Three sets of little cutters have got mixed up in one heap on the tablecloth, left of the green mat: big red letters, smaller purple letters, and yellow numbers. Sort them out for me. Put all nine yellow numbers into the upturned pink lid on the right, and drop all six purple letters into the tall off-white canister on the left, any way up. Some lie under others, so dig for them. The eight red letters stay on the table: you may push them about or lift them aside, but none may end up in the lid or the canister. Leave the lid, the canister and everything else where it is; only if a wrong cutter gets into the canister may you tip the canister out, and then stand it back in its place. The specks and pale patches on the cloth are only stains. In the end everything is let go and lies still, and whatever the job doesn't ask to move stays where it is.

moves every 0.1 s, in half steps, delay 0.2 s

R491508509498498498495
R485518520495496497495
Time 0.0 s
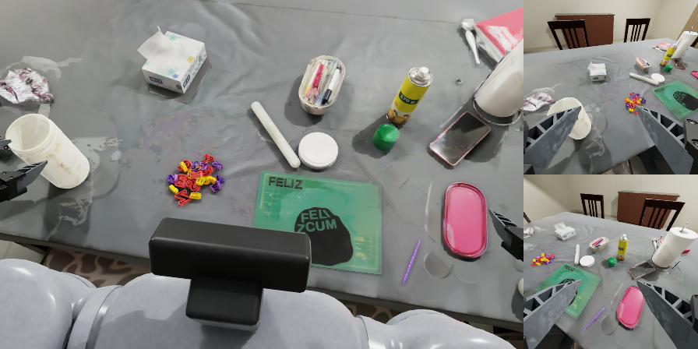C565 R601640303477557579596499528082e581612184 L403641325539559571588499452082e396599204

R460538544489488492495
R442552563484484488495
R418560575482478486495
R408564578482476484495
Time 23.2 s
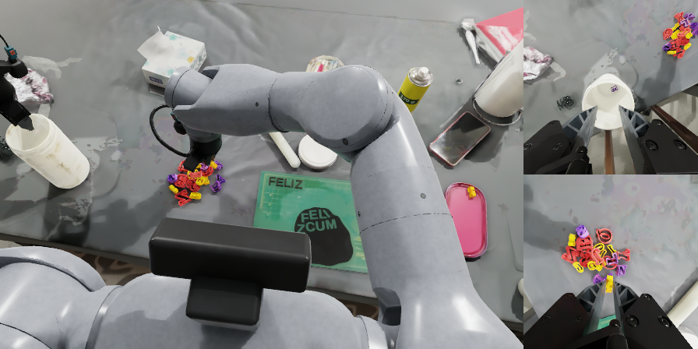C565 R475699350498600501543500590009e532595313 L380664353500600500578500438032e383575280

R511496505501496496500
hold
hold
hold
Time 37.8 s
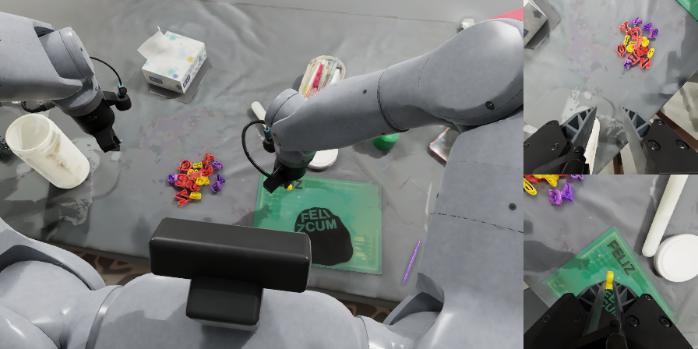C565 R523699336500600500573500569009e565575307 L425684350500600501538501408034e412558303

R633500499500534502500 L582598482498542500500e535572558
R633500499500532502500 L573594487498530498500
R633500499500532500500e583510444 L549568491498516500500
R634500501502534500500e577514442 L527542494
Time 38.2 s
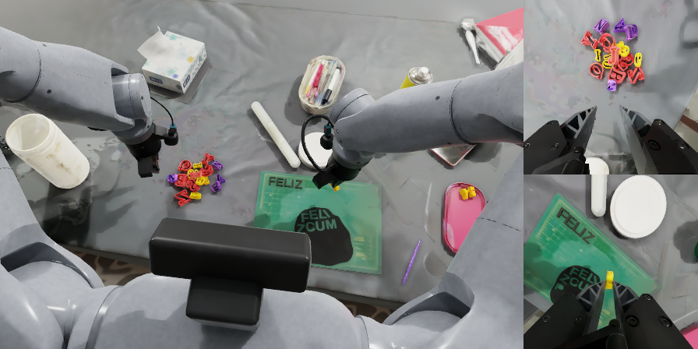C565 R550699336499600500586501551009e582574298 L442704347500600500509500400034e419570314

R632502501502534502500 L512518498
R633502499500532500500 L504506499
R635504501500534500500
R635506499502534500500
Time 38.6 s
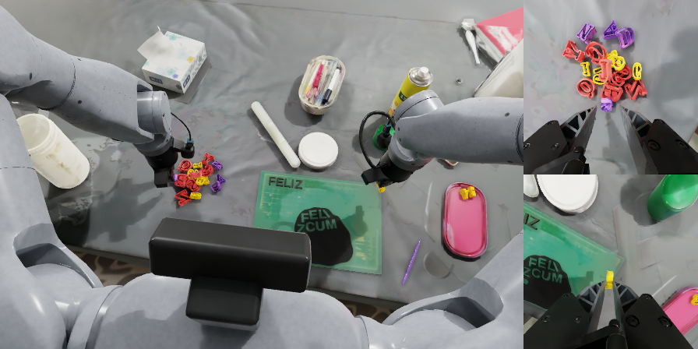C565 R577699335500600500595500531009e594576288 L445709346500600499507499400034e423575318

R633514499502532500500
R631522497500532500500
R620532495498530498500
R608538492498526498500
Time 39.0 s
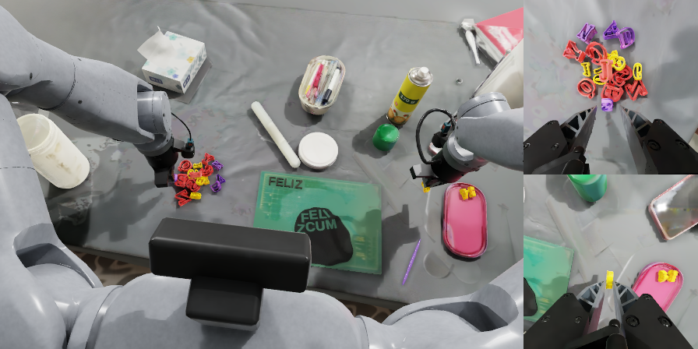C565 R603702336499600501600501509009e600580283 L445709347500600499507499400034e423576318

R574532491500518500500
R548522493500512500500
R520510497
R508504499
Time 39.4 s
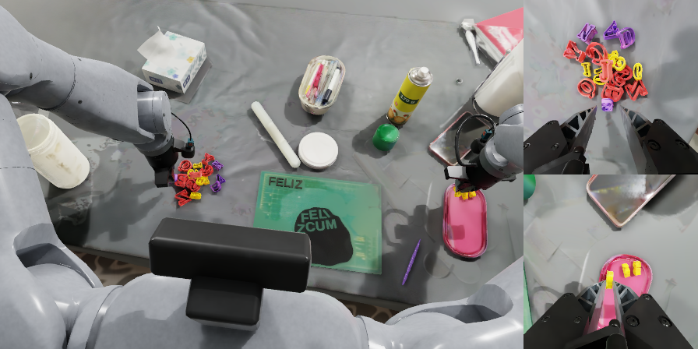C565 R619707335499600501600501495009e602587283 L445709347500600500507500400034e423576318

hold
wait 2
R500504500 L500506502
R500508502 L500512502
R500512502 L500518500
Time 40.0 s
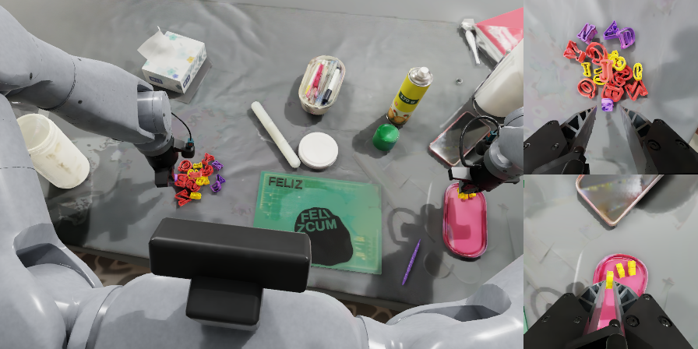C565 R620708335499600501600501494009e602588283 L445709347499600500507500400034e423576318

R501514504 L502518500
R500514502 L502516498
R500512502 L502514500
R500506502500500500514 L500508500500500498495
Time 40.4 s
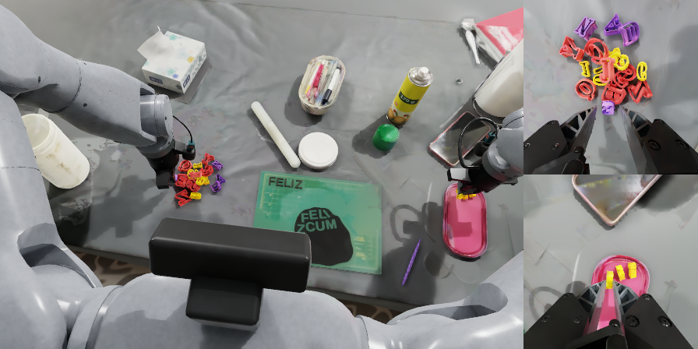C565 R620711336499600501600501494009e601590284 L445713347499600500507500400034e424578319

R500502502500500498508 L500504500500500498495
L500502500500500500495
R498498500 L500500498500500500495
L500500500500500500495
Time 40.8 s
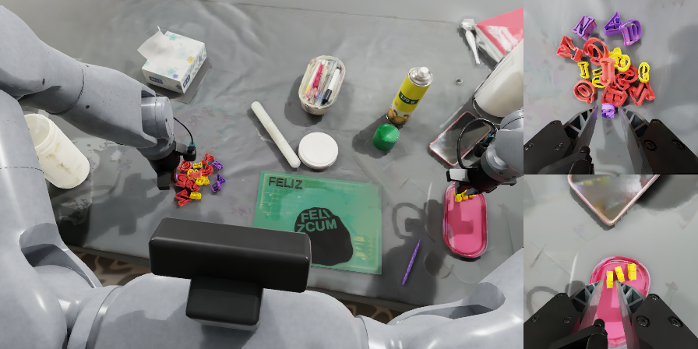C565 R621711336500600500600500494017e601590285 L446714347500600500507500400029e424580320

Re493494507 L500500498500500500495
Re493496507 L500500498500500500495
L500500498500500500495
L498500500500500500495
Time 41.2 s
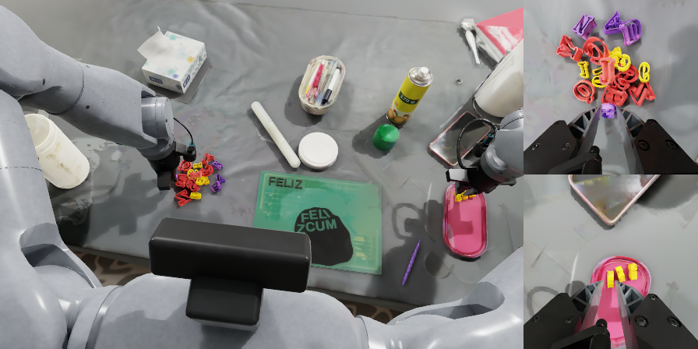C565 R621711336500600500600500494017e600590285 L446714347500600500507500400022e424580320

L498500500500500500495
L500500500500500500495
L500500500500500500495
L500500500500500500495
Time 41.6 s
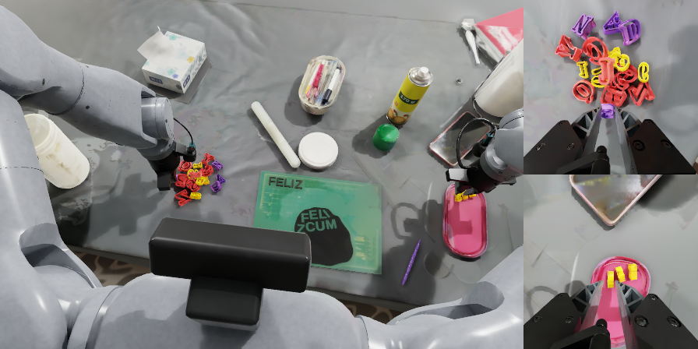C565 R621711336500600500600500494017e600590286 L446714347500600500507500400018e424580320

L500500500500500500508
R498486500500496502500 L500486500
R498472500500492502500 L500472500
R484450502500488500515 L492450503500496500500
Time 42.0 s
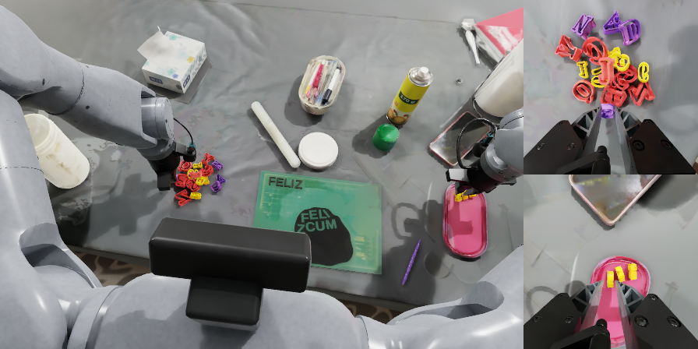C565 R620710336499600500600501496017e600588285 L446713347500600499507499400018e423578319

R468436503500484500515 L486434502500492500500
R439448509502480500508 L463432507502478500500
R419466510502480500500 L442438506502468500500
R430482506500484502500 L448458505500472500500
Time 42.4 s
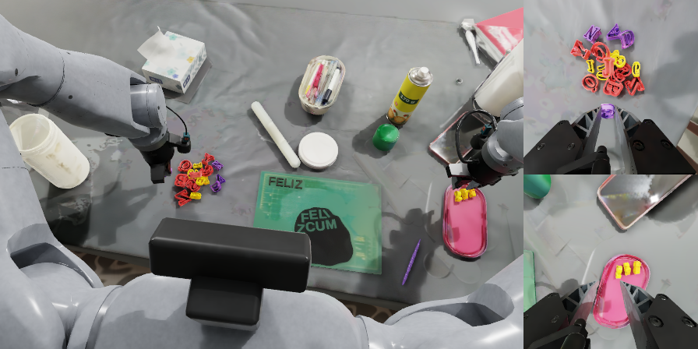C565 R614700336500600500600500507031e600581283 L442701347500600500514500401018e419571315

R454488507502490502500 L468472505500482500500e466490475
R480496503 L486488502500492500500e478498487
R492498501e493494507 L500496502
hold
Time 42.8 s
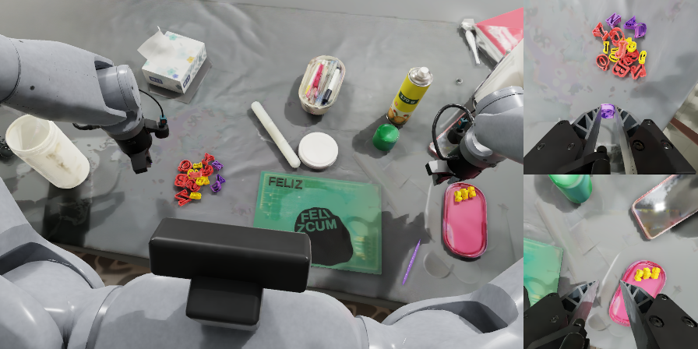C565 R603698337499600500599501515031e599577283 L434695348500600500529500404018e413567310

hold
hold
hold
R484502502500494500495 L492488499500496500500
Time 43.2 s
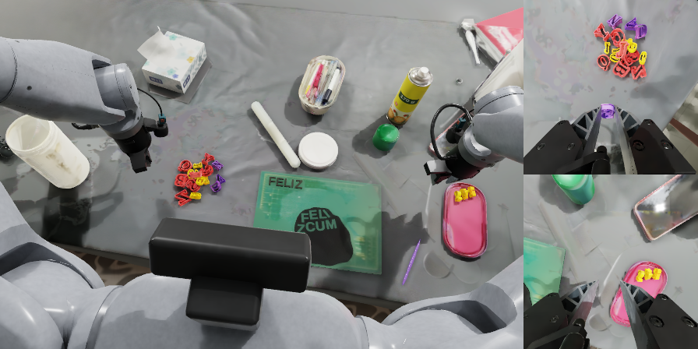C565 R603698337499600501599501515031e598576284 L434695348500600500529500404018e412566308

R468502505500490500495 L482478501500492500500
R429504510500478500500 L458452504500484500500
R399506513502468500500 L440430505500476500500
R373506516502460502500 L427410511502470500500
R367508515500458502500 L421400511502468500500
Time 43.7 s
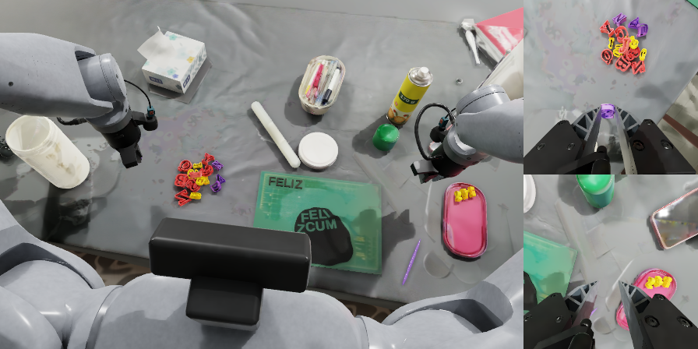C565 R590698339499600502596500529027e594575287 L427686348500600499539499408018e408562303

R363508516500456502500 L413400517504466499500e462468431
R363510516502456502500e454514545 L408404517504466501500e467476436
R361510516502458502500e452518543 L393432515504466499500
R361510514500458502500 L379454517502468500500
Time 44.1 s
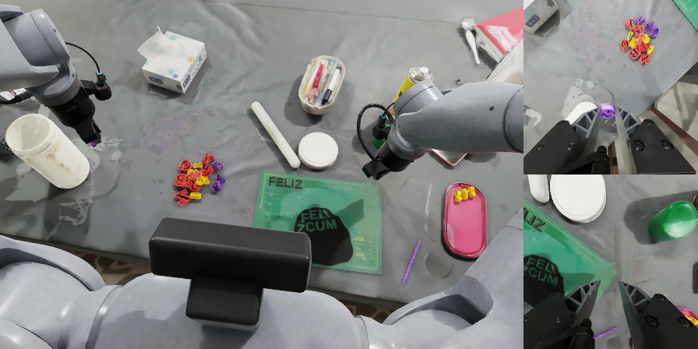C565 R563699343497600503582501557027e585575296 L410666349500600498559498419018e402555291

R361510514500456502500 L380482511500470502500
R361510516502456502500 L389500514503472504500
R361510516502458502500 L422508505500480500500
R361510516502458502500e419532538 L450506501500488500500e484522500
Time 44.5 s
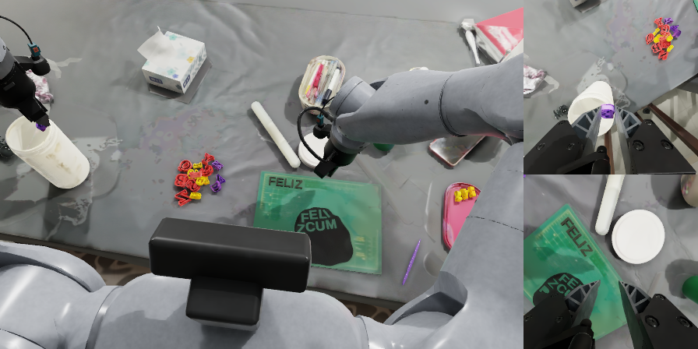C565 R535701347494600503562501579027e572578305 L387661352500600500575500434018e398556287

R361510516502456500500e414536533 L476504501e490512497
R359512514502458502500 L494502501
R357510517502458502500
R359510516502458502500
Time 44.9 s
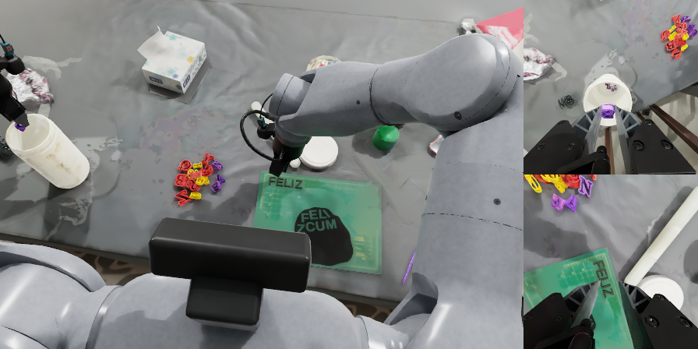C565 R507702351492600503535500594027e554584311 L381662352500600500578500438018e395559287

R357510517504458501500
R357510515504456501500
R369520513502464502500e399574484
R380530511502472502500e405592473
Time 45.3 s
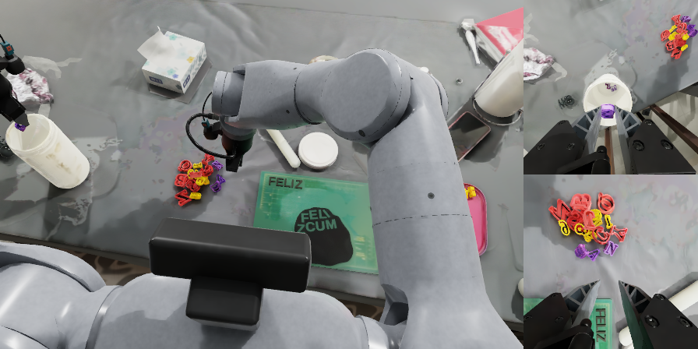C565 R478703355490600502505499600027e532593312 L380661353500600500578500438018e395559287

R415536502501486504500
R447534498
R482520499
R493508497
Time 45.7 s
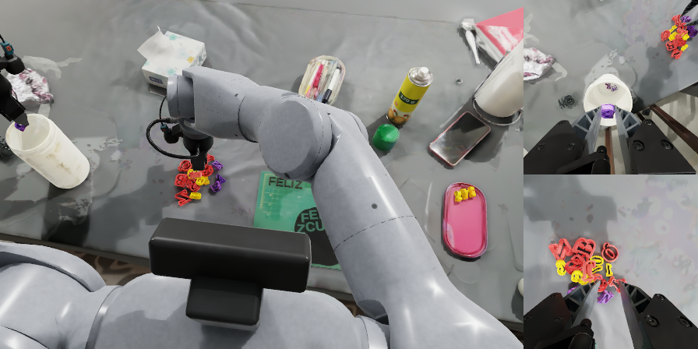C565 R462709357489599502492497600027e518605309 L380661353500600500578500438018e395559287

hold
hold
R500508500500500498495 L500506500
R500516500500500498495 L500512500
R498518498500500500495 L500516500
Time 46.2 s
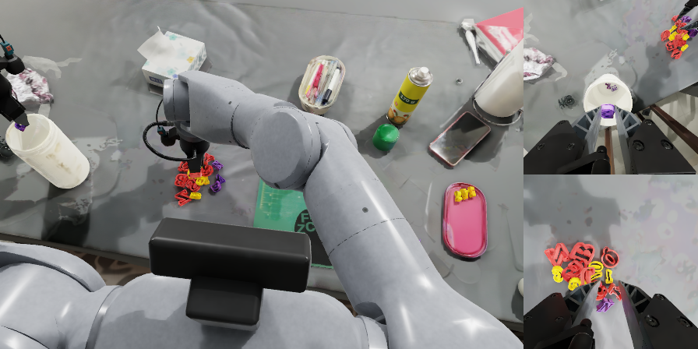C565 R461710357490599502492497600025e515608307 L380662353500600500578500438018e395559287

R500518498 L500516500
R500518500 L500510502500500500514
R500516498 L500504502500500500508
R497510496500500500495e503520495 L500500500
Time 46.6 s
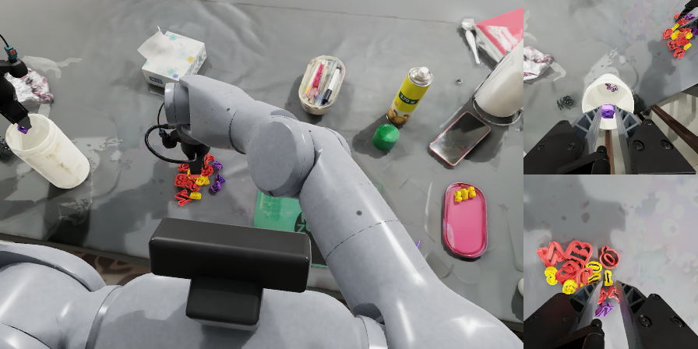C565 R461714357490599502493497600020e514612306 L380664353500600500578500438024e395560288

R498504498500500500495e506516499
R497502496496502503495
R504502501498502500495
R502500502500502500495
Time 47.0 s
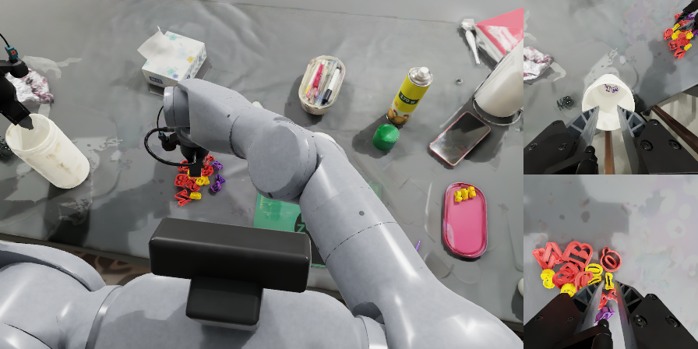C565 R461715356490599501492498600015e514614305 L380664353500600500578500438027e395560288

R500500500500500500495
R500500500500500500495
R502500502500500500495
R502502500500500500495
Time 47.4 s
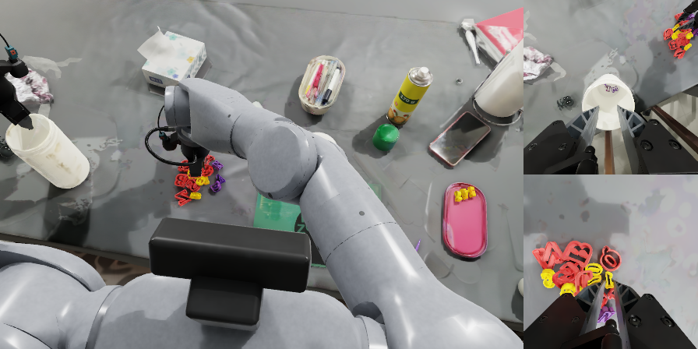C565 R461715357490599502492498600011e515614305 L380664353500600500578500438027e395560288

R500500500500500500508
R500500502
hold
hold
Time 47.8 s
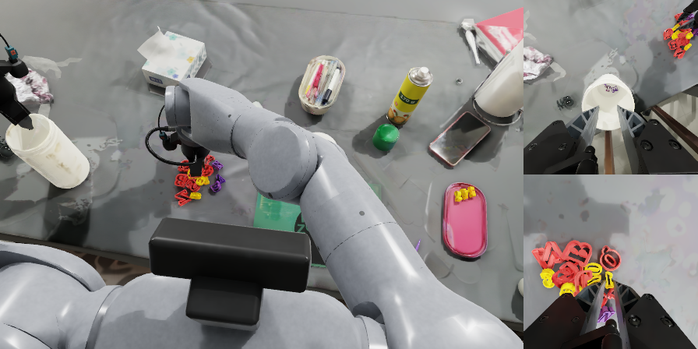C565 R461715357490599501493498600011e515614305 L380664353500600500578500438027e395560288

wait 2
R500488498
R500476498
R503450504
R505432507
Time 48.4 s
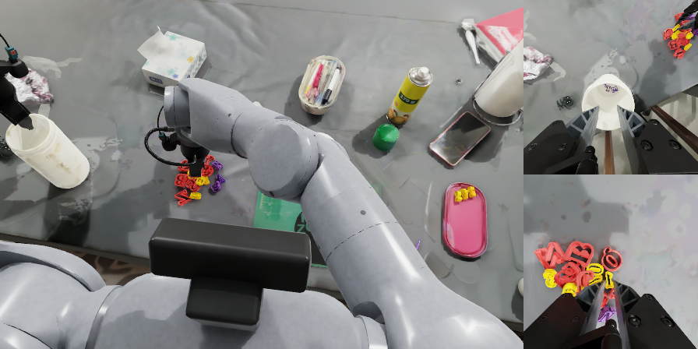C565 R460713356490599501492498600011e516611307 L380664353500600500578500438027e395560288

R529438504499520496500
R551452501499538492500e568464526
R570466494497550490500e582482522
R573476487493560493500
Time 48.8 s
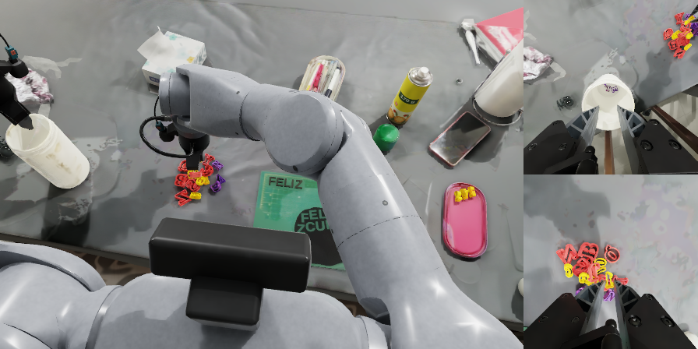C565 R465702355494600502506498600011e524603311 L380664353500600500578500438027e395560288

R561484491495544493500
R542488496497528496500
R523492505501512496500
R511494506
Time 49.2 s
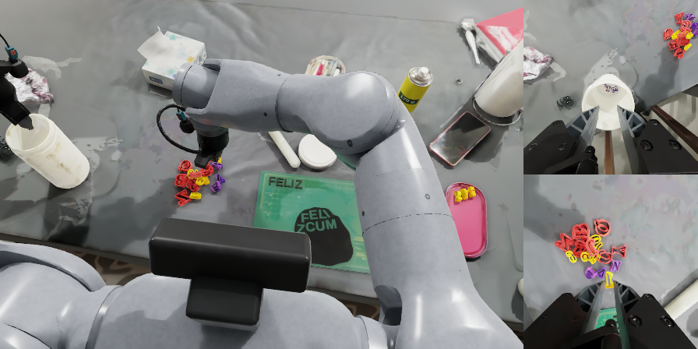C565 R476699352499600499538501592011e534599313 L380664353500600500578500438027e395560288

R503496504
hold
hold
hold
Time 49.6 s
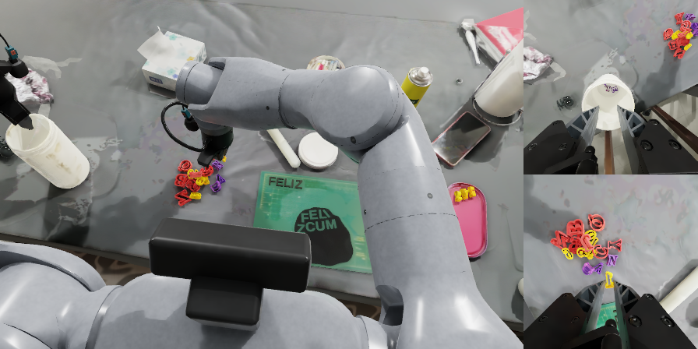C565 R478698353500600500539500592011e536597314 L380664353500600500578500438027e395560288

R516500498500504500500 L514498500500504500506
R530500496500506500500 L528496498500508500506
R569500490498512500500 L563492499500520500500
R599498486498518500500e581458500 L591488499500530500500
R627500484500522500500e594446492 L617496497500538500500
R642496488502524498500 L624508494500540500500
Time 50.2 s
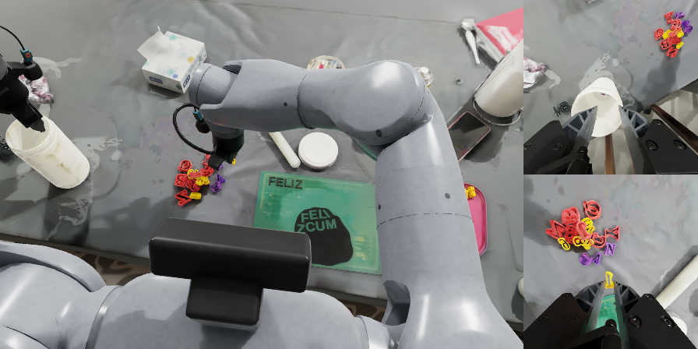C565 R489699350499600499546502589011e546594313 L392664352500600499570499428032e397558288

R643498483500526500500 L624534492500542500500e514506524
R641498482500526500500 L616556491500542500500e512522539
R638498478500526500500e582454464 L613572488498540498500
R637498480500526502500e573454459 L607576488496540499500
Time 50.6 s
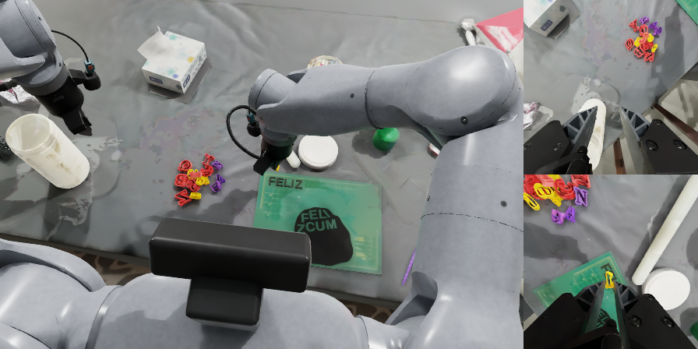C565 R516699346500600500560500580011e565586309 L416669352500600501546501411032e402557293

R641496482500524498500 L607578487496542501500
R639498480500526500500 L605580487498542500500
R636500478500526502500 L607582487496542501500e554550569
R636500478500526502500 L605582487496540501500
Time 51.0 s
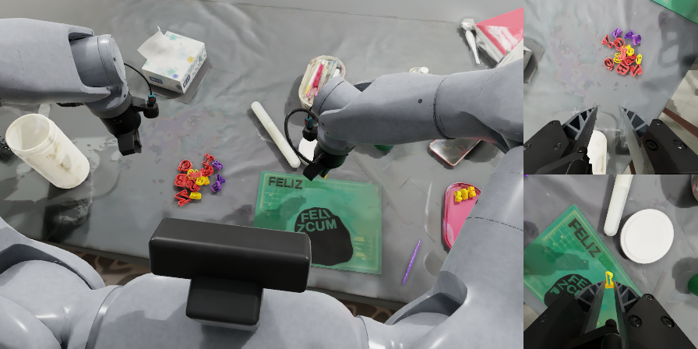C565 R544699342500600500573500569011e581580301 L438685351500600501518501402032e409564305

R636500478500526500500e560486443 L592578491498530500500
R634500477500526500500e553488444 L577576491498522500500
R637498480502526500500 L551558493498512500500
R637498480502526500500 L529540494
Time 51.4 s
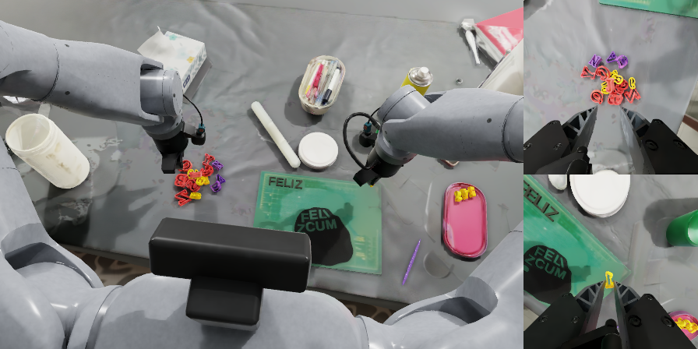C565 R571700337500600499583501556011e594578289 L457701349500600500496500400032e420573316

R637502480502526500500 L512520500
R635504481502526502500 L506506499
R634516479500528500500
R634526477500528500500
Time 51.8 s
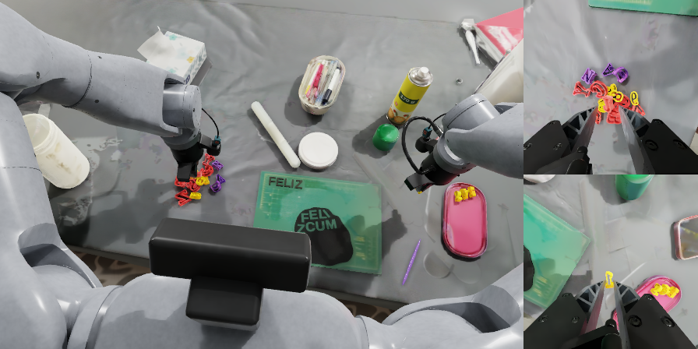C565 R598700333499600500591501541011e602580280 L460706348500600499494499400032e424578319

R620538475500524500500
R612546476500522498500
R576538481498514498500
R546528485498508498500
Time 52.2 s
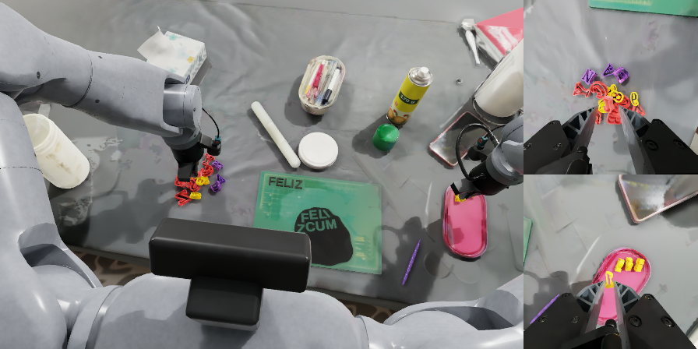C565 R623706330499600501597501524011e605585277 L460705348500600499494499400032e425578319

R517514493e504518497
R504506497e505508493
hold
R502502498
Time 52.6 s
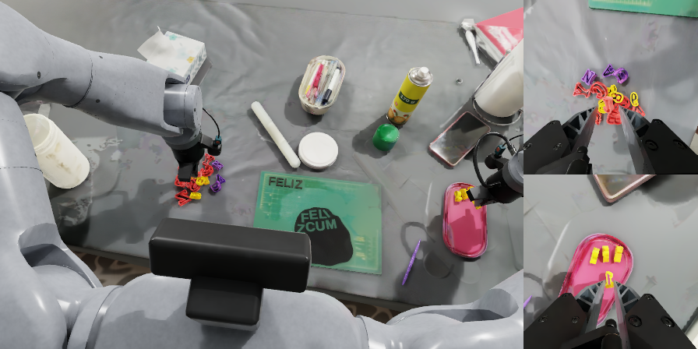C565 R628709328500600500598500521011e605590278 L460705348500600499494499400032e425578320

R504500497
R504500497
hold
hold
